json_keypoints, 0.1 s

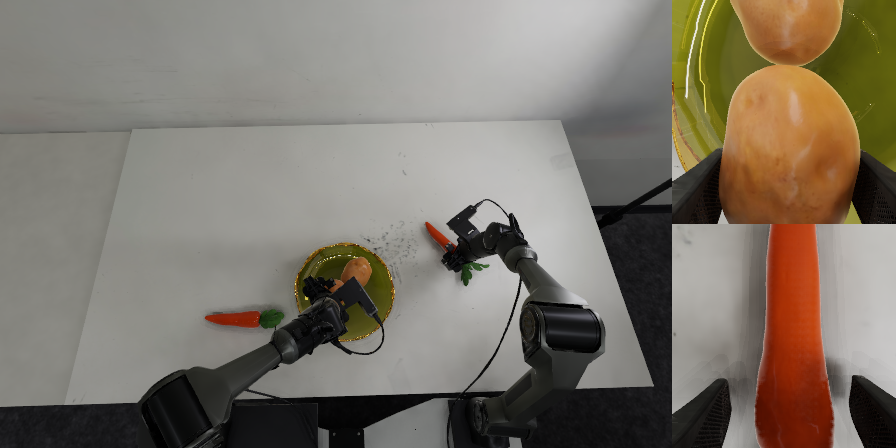R 382 -306 21, 17 12 -98, 60 -80 1, 66. L 257 43 87, 37 -1 -93, -79 -54 -31, 64. Camera 76 28 941, 40 -1 -91, -3 -100 0
{"right": {"points": [361.7, -320.1, 138.8, 356.6, -271.2, 21.2, 408.0, -340.4, 21.8]}, "left": {"points": [213.1, 43.6, 199.0, 223.9, 20.1, 74.4, 290.3, 65.2, 100.2]}}

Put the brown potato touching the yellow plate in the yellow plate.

{"right": {"points": [361.7, -320.0, 139.0, 357.0, -271.4, 21.3, 408.1, -340.4, 22.1]}, "left": {"points": [209.4, 41.1, 168.2, 236.0, 28.3, 49.9, 270.6, 51.2, 63.2]}}
